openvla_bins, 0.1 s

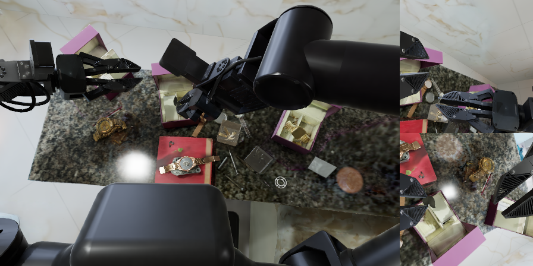R -40 -66 633, -44 5 89, 42 -87 26, 12. L -150 -135 596, 85 -15 50, 20 98 -4, 21. Camera 761, -1 -29 -96

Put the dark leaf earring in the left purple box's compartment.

128 128 128 128 128 128 15 134 131 131 123 132 143 54
